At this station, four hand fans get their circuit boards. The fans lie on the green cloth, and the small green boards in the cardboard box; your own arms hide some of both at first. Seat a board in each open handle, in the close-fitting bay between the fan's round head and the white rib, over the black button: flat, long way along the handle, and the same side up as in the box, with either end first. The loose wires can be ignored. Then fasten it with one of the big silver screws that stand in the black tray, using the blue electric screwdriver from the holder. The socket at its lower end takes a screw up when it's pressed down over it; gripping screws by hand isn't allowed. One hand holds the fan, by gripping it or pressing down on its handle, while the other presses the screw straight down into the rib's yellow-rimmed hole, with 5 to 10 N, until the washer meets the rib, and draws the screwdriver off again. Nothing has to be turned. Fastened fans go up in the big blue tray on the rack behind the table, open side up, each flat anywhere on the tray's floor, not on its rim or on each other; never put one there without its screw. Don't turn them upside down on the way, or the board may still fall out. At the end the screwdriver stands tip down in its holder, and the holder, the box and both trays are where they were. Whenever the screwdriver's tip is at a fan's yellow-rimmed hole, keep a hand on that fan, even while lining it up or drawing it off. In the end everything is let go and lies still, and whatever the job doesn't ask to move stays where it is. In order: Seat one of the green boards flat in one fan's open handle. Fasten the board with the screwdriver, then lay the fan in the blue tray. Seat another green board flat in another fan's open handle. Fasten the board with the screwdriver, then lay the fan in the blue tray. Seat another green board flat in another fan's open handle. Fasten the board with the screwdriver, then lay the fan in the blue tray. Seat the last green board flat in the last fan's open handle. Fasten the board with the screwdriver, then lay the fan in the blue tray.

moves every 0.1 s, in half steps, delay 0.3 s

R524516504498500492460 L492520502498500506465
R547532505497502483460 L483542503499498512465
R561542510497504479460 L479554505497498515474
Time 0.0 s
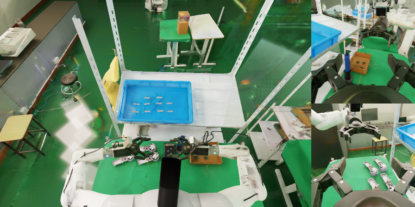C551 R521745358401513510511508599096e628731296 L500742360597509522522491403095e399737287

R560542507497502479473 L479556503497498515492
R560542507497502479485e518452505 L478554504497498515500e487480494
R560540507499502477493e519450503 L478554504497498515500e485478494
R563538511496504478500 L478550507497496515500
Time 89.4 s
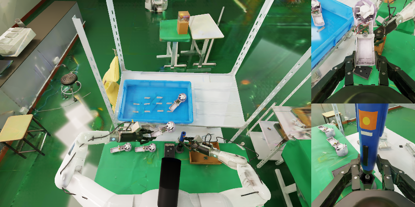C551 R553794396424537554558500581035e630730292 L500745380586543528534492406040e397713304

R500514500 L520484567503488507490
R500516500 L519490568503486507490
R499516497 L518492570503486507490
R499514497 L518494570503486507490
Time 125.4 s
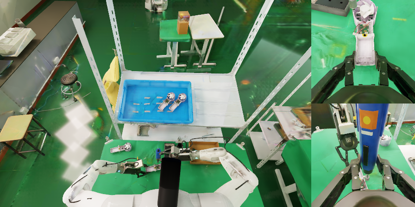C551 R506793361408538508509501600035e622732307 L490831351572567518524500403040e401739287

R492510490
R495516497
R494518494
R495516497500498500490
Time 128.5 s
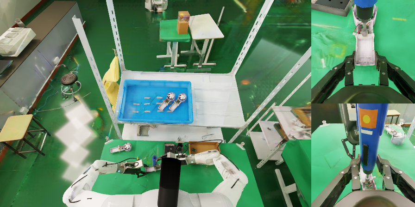C551 R500805354407536500500500600035e614740309 L490831351572567518524500403040e401739287

R504508501
R503504499
R501504498
R501504498
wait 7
R503494499
R503482499
R501466498
R499450502
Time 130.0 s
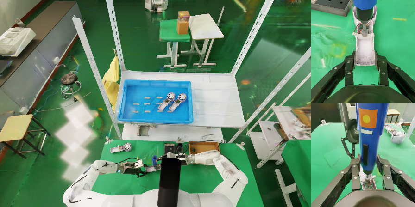C551 R500806354407536501501500600035e614740309 L490831351572567518524500403040e401739287

R496460502
R496478502
R496488499
R496488499
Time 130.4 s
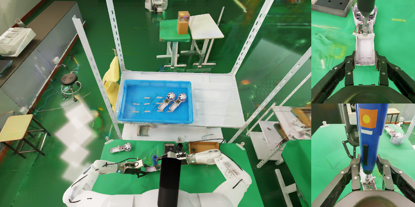C551 R501801354407538501501501600035e617737308 L490831351573567518524500403040e401739287

R496488499
R496488499
R496488502
R497492501
R499496502
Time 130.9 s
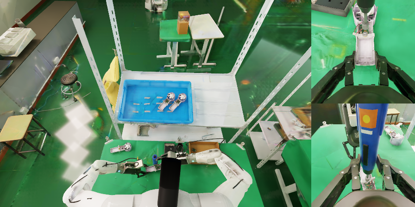C551 R501800354407538501501500600035e617737308 L490831351572567518524500403040e401739287

hold
hold
hold
hold
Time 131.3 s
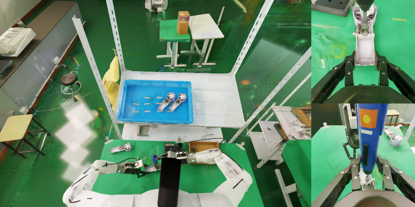C551 R501799354407537501501500600034e618736309 L490831351572567518524500403040e401739287

R500472500
R500442500
R509432508501502498490
R518438512501504498490
R534454525501510498490
R544466535500514500490
R553482543501518498490
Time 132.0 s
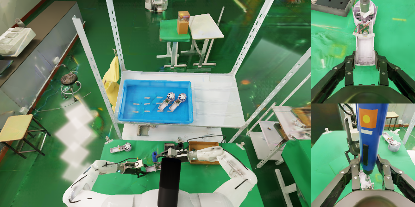C551 R501788355407537501502501600034e622731308 L490831351572567518524500403040e401739287

R555490544500518500490
R557498544500520500490 L492472497500504500490
R557498544500520500490 L483444496
R557498544500518500490 L482428502501504496490
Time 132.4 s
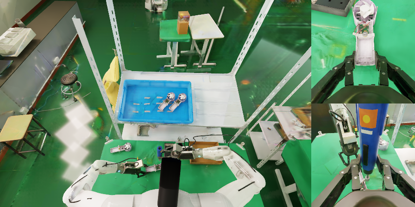C551 R510782362408537511512501599034e627725304 L490831351572567518524500403040e400738287

R556498545500518500490 L484428502
R559500545498520499490 L490428508499500494490
R557498544498520499490 L495426511500500493490
R559498545500520500490 L500426517501500491490
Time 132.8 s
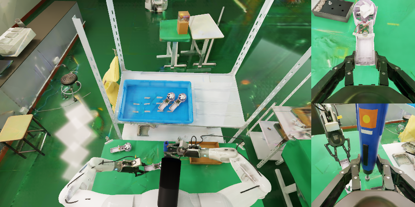C551 R521781371410537523525500597034e631723298 L487821350573566516522499402040e397734287

R557498544500518500490 L505426521501498491490
R559500545499518497490 L509428523500498490490
R558496546501520498490 L510428521501498488490
R559498545500520500490 L509428523502498489490
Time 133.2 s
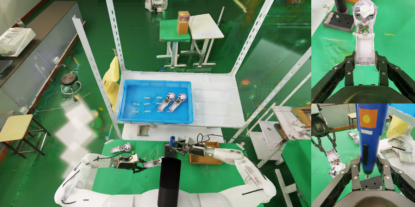C551 R532780380414537535537501593034e633721294 L486808352576563516522498402040e395729288

R557498541500518500490 L507426522501496491490
R557508544500518500490 L506426523501496491490
R556518543500518500490 L508428520501498491490
R535544526498512499490 L508428520501498491490
